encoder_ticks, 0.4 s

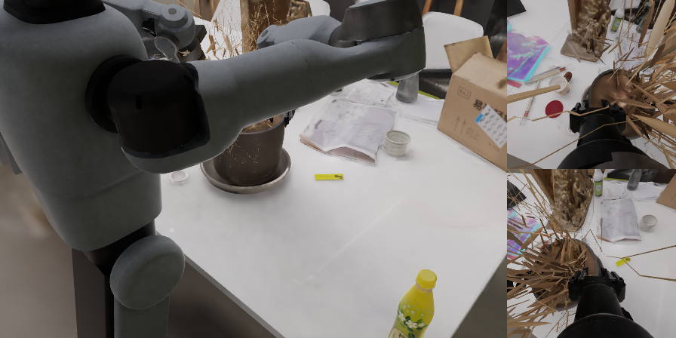R joints -150 -75 97 91 145 -23 44, 540 83 197, 35 28 -89, 40 -91 -13, 38. L joints -24 -21 77 -123 -148 -1 -68, 456 256 199, 43 7 -90, 40 -91 12, 41. Camera -234 -636 806, 55 59 -59, 73 -68 0
343,1200,3156,3084,3702,1787,2548,38,1773,1805,2925,652,369,2042,1273,41

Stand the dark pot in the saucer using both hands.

351,1205,3159,3086,3709,1779,2551,40,1765,1813,2921,649,361,2050,1262,40
